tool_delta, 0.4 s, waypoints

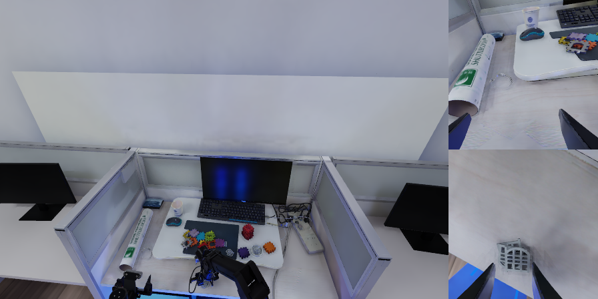R -93 1091 575, -21 97 13, 91 14 39, 38. L -391 1003 552, 7 27 96, 99 7 -9, 87. Camera 1121, 0 50 86, 100 0 0

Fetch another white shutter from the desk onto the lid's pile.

R493502521498499500499 L500500500
